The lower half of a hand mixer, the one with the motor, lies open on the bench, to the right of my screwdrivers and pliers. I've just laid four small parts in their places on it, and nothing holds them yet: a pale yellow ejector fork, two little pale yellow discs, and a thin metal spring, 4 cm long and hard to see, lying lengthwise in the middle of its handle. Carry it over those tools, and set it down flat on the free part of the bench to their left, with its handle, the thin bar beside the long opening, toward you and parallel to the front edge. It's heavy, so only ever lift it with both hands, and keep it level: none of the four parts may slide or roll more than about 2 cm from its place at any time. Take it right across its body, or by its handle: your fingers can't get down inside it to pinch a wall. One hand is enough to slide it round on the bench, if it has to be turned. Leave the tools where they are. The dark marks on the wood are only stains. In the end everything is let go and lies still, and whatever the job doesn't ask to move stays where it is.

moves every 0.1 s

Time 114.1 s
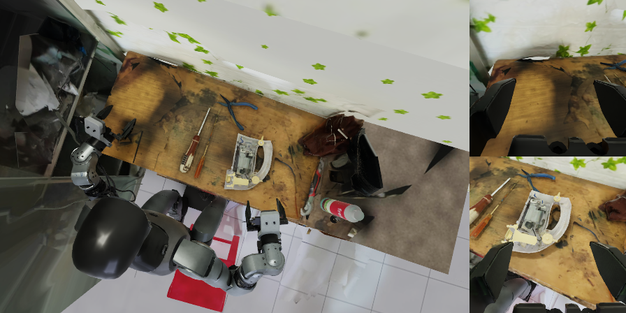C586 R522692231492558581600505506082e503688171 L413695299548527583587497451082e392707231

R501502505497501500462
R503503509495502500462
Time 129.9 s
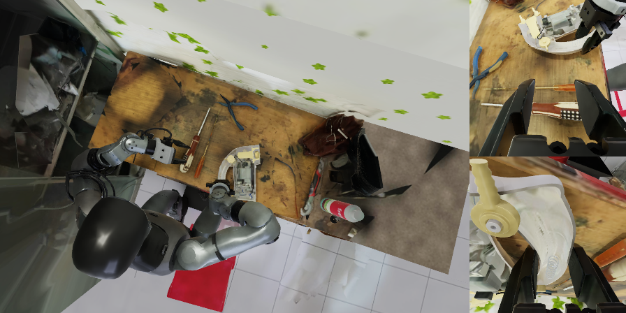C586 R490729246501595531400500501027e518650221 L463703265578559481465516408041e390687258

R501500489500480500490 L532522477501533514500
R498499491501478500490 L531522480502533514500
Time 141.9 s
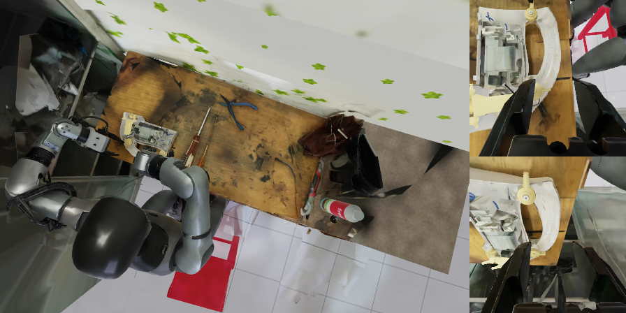C586 R426710265470595510469500405043e475642246 L402711272560576474462498408040e369657243

R500494496 L497494504
R499497498 L499497502
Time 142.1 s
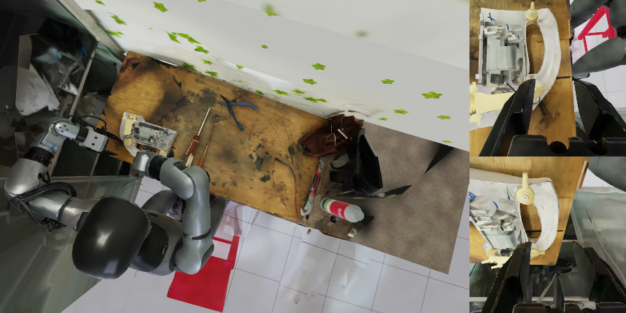C586 R426709264470595509469500405043e475642246 L402711272560575474462499408040e369657243

R499497499 L499498502
R499498499 L499498502
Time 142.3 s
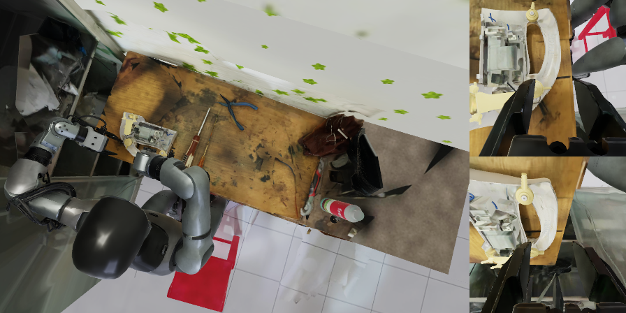C586 R426709264470595509470499405043e475642246 L402710272560576474462499408040e369657243

R498498500 L499499502
R499498499 L499499502
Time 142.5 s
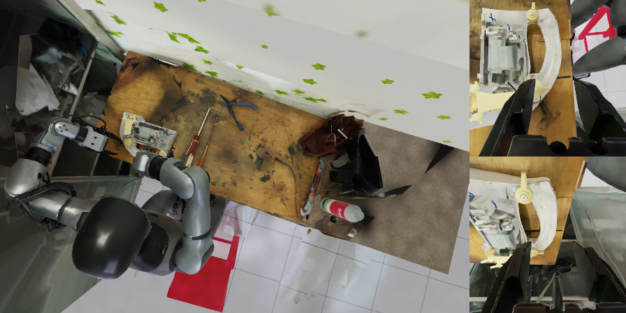C586 R426709264470595509470499405043e475641246 L401710272560576474462499408040e369657243

hold
hold
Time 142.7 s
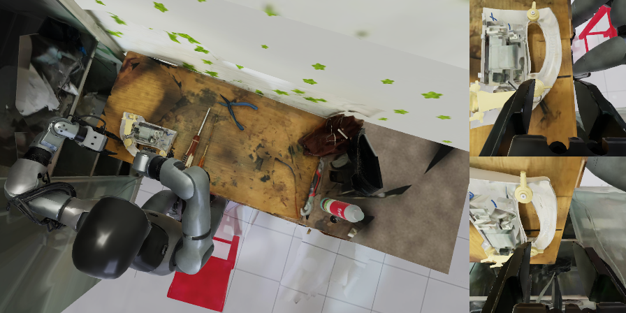C586 R426709264470595509470499405043e475641246 L401710272560576475462499407040e369657243

hold
hold
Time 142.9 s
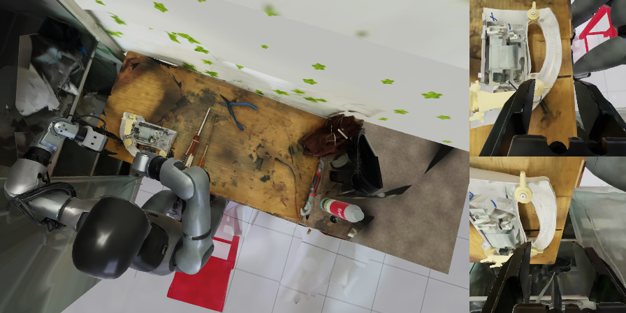C586 R426709264470595509470499405043e475641246 L401710272560576475462499407040e369657243

hold
hold
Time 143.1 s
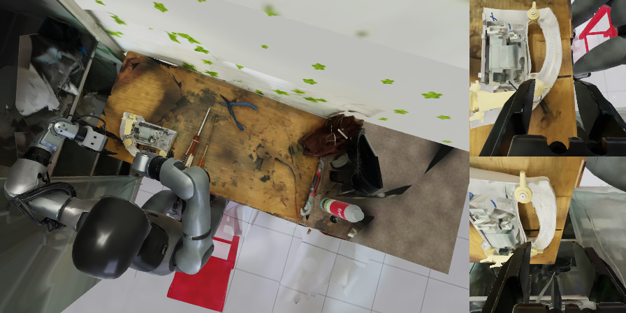C586 R426709264470595509470499405043e475641246 L401710273560576475462499407040e369657243

hold
hold
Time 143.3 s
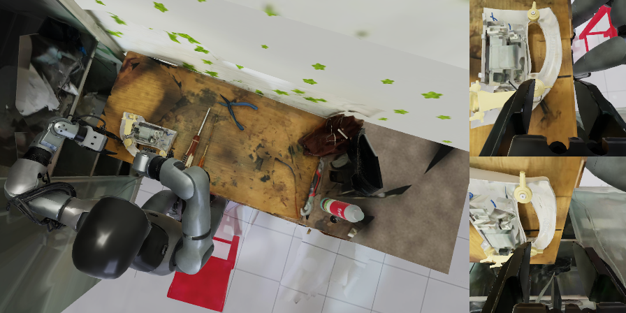C586 R426709264470595509470499405043e475641246 L401710273560576475462499407040e369657243

hold
hold
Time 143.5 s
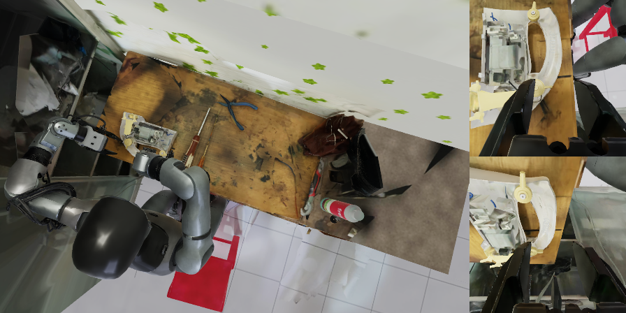C586 R426709264470595509470499405043e475641246 L401710273560576475462499407040e369657243

hold
hold
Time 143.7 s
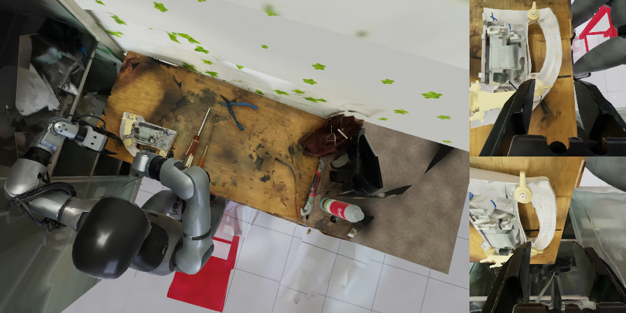C586 R426709264470595509470499405043e475641246 L401710273560576475462499407040e369657243

hold
hold
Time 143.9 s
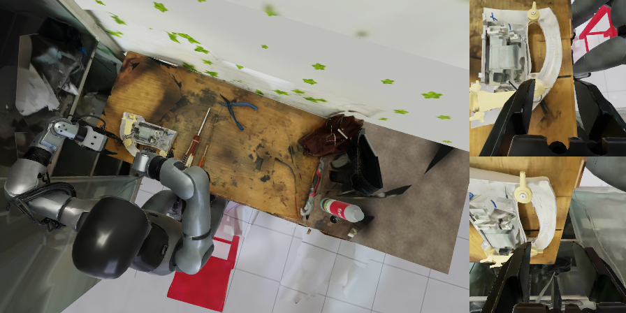C586 R426709264470595509470499405043e475641246 L401710273560576475462499407040e369657243

done
